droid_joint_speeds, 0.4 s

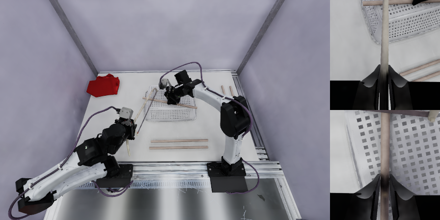R joints 30 113 90 -33 -30 -37, 383 -2 124, 17 69 -71, 97 -24 0, 14. L joints -56 32 38 -36 -33 -19, 185 174 218, 85 -31 -42, -32 -95 4, 10. Camera -114 14 860, 51 1 -86, -1 -100 -2

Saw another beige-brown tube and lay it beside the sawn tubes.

[0.00, -0.01, -0.02, 0.01, 0.00, 0.00, 1.00, 0.15, 0.52, 0.11, 0.41, 0.01, 0.04, 1.00]
